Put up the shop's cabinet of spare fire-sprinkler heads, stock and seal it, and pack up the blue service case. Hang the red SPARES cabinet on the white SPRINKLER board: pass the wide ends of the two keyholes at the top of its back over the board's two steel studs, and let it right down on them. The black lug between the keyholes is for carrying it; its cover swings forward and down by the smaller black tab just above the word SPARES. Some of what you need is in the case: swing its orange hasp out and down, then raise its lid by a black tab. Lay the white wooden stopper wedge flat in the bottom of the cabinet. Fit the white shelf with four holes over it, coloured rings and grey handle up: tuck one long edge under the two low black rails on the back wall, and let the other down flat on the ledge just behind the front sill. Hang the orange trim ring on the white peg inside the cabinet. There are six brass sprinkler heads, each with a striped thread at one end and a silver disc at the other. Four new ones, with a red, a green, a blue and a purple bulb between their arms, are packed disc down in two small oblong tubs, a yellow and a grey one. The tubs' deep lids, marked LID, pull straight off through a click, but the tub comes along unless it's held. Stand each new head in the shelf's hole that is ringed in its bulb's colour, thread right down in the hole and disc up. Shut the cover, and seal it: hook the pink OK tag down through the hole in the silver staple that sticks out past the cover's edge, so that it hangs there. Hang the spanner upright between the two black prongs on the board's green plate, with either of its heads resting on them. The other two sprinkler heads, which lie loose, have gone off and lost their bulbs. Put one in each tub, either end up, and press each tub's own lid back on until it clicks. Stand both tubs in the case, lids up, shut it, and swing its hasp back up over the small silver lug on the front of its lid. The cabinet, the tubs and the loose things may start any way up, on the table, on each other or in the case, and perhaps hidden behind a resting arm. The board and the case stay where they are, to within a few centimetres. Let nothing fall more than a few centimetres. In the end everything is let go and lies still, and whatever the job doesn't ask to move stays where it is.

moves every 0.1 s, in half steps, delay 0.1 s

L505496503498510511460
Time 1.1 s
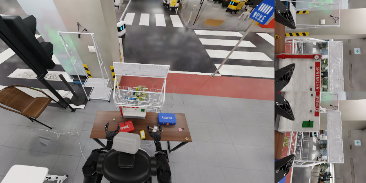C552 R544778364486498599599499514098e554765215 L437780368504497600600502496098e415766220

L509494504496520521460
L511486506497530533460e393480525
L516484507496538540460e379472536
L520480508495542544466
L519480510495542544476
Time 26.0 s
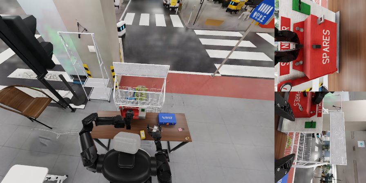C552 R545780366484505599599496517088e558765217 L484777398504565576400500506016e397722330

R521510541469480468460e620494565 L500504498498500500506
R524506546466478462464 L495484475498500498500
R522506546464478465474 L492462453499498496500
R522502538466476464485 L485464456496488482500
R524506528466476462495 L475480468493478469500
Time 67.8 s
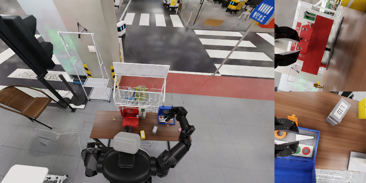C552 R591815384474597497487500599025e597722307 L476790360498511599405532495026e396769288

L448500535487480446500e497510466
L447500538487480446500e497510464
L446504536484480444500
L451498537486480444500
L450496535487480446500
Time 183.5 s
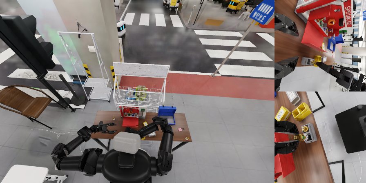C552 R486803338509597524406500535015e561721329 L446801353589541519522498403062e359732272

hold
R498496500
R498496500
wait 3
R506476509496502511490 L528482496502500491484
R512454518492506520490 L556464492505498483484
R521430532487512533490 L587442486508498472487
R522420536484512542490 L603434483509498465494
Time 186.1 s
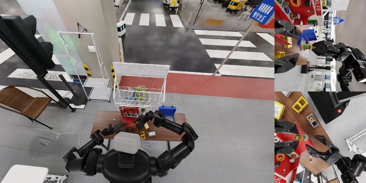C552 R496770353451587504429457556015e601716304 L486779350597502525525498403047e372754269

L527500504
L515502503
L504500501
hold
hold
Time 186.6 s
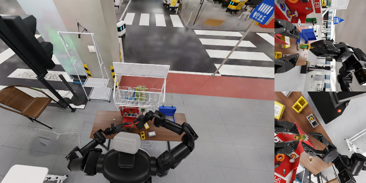C552 R496770353450587504429457556015e601716304 L490779351597502525525498403047e374757270

L500502500500500498460
L500502500500500498460
L500502500500500500462
L500502500500500500474
L500502500500500500474
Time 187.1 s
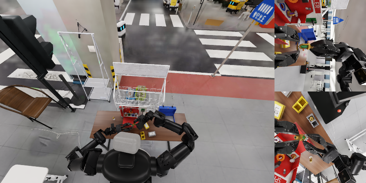C552 R496770353451587504429457556015e601716304 L490779351597502525525498403027e374757270

L500502500500500500474
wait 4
R500500500500500500514
R500500500500500500514
R500500500500500500512
R500502502500500500506 L502496500
L502496500
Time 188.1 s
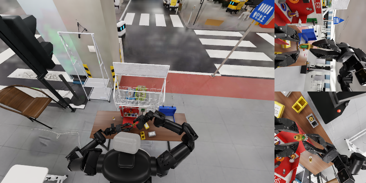C552 R496770353450587504429457556026e601716303 L490780351597502525525498403027e375758270

L502496500
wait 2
R514480499
R528458498
R554468503501508504500
R570494504502516508500
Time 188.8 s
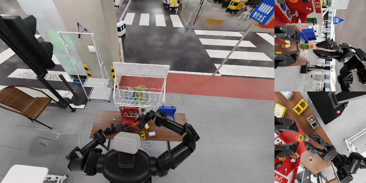C552 R500766352450586504430457557028e603714300 L490779351597502525525498403027e374757270

R586526500498522511500 L496492482508502511490
R589540498496522511500 L493486465517506521490
R577540498495520507500 L489478449527512533490
R561534497495516507500 L489476445535514542490
R530518496497508505500 L490478470538514545490
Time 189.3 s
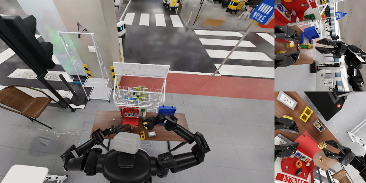C552 R518771353444582512444452568028e613712283 L489777345596516522519516403027e368749271

R514510497 L491486494538516545490
L490490520540514547490
L490494531540514547490
L492494532540516545490
L493494534540514545490
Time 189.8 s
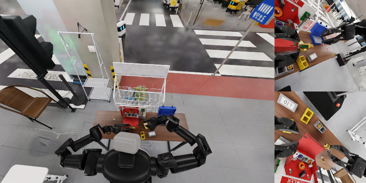C552 R521773353443581513447452570028e614711280 L485776346585548521492551414027e363738279

L493494534540514545490
L494494532538516543490
L494496532538514543490
L495496534538514545490
L496498529536514546490
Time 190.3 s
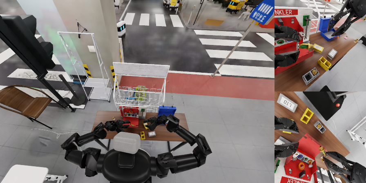C552 R521773353443581513447452570028e614711280 L483776355563570533457567439027e368741291

L492498532538514545490
L492500532538516545490
L492502532536516546490
L491502535536514546490
L491502535538514547490
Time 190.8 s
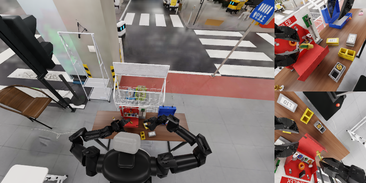C552 R521773353443581513447452570028e614711280 L480775364538576552425558469027e376742303

L489504535538514547490
L489506537537514548490
L490516549537512548490
L492526561538512547490
L493546573534512544490
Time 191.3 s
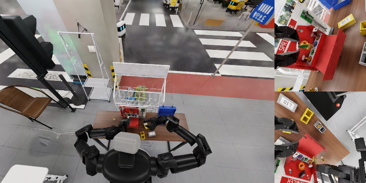C552 R521773353443581513447452570028e614711280 L478776375515564575404528496027e384742312

L495558583529510541490
L493552573523506532490
L493544557517504523490
L494524530509502512490
L496510511
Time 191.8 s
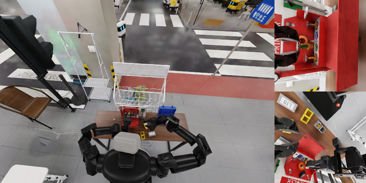C552 R521773353443581513447452570028e614711280 L478786391506549587400501506027e391745316

hold
hold
L496500503
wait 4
L498508502498502500490
L501518504498504500490
L497516505
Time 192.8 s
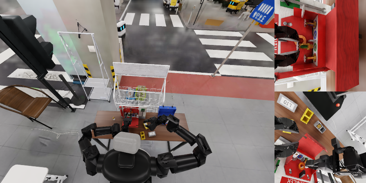C552 R521773353443581513447452570028e614711280 L478788392506549587400499508027e391745316

L496510501
L498504498
L498508498
L498512500
L498514502
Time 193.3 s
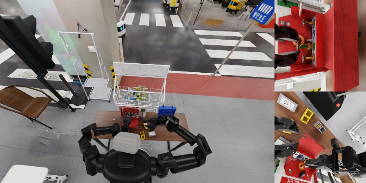C552 R521773353443581513447452570028e614711280 L478789393507549587400499508027e391745316

L500514502
L502514502
L502516502
L502518502
L502512500
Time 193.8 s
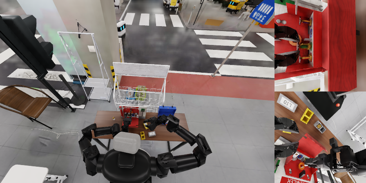C552 R521773353443581513447452570028e614711280 L478792394506549587400499508027e391746315

L502504500
hold
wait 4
R500500500500500500506 L502500498500500498514
R500500500500500500506 L502500498500500498505
R500500500500500500505
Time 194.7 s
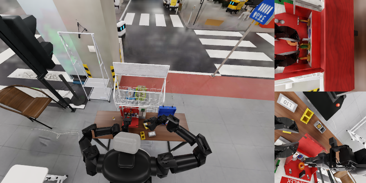C552 R521773353443581513447452570030e614711280 L478793394507550587400499508030e392747315

hold
hold
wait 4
R486518491501496487500 L495486475
R469538480505494474500 L489472447497498496500
R438556460508488460500 L469472447494488481500
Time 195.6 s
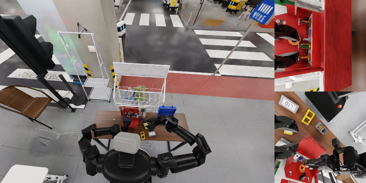C552 R521776352449585513444455569033e612713283 L477791391506550586400500507032e389746313

R426570450508486451500 L447480462491480467500
R410560441507484447500 L425490473489472457500
R412548441509484445500 L419490474487468450500
R415558444508484451500e340538644 L413492473485466448500
R426580450507486454500e325526619 L413490475485468448500
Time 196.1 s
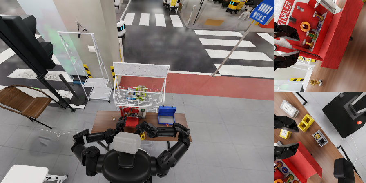C552 R504792342491598518423481561033e592722311 L461787382506555583407534484032e376745300

R449578462504490462500 L413488475487468450500
R462562475506492470500 L413488475487466450500
R484534491503496483500e425482532 L419490476486468452500
R494512499501498494500e465470520 L424490477487470456500
R502494512 L439490482491478467500
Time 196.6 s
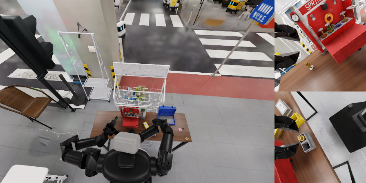C552 R494806334514597520417500555033e562726328 L439785377510562578440566455032e363735285

R498496502 L454492487495482475500
L476494493497490486500
Re495486505 L493496497
Re497486505
hold
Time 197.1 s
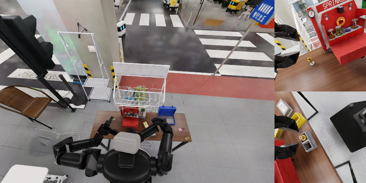C552 R494806335514597521417500555033e560723329 L431783375511563577456572447032e358727280

hold
hold
hold
hold
hold
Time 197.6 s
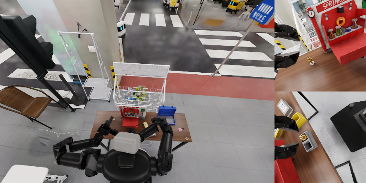C552 R494806335514597521417500555033e560722329 L431783375511563577456572447032e358727280

hold
R503520505
R506540509
R512548508
R509542506
R508534507e502508498
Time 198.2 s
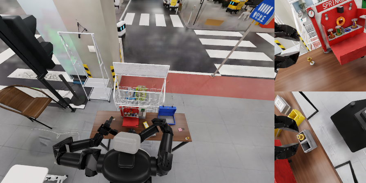C552 R494812336514597522417499555033e561725328 L431783375511563577456572447032e358727280

R507528505e500506498
R505514503
R502506502
hold
hold
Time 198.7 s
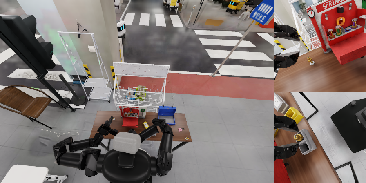C552 R495817337514597522417500555033e561726328 L431783375511563577456572447032e358727280

R500502500500500500466
R500502500500500500466
R500502500500500500475
R500502498500500500485
R502502498500500500485
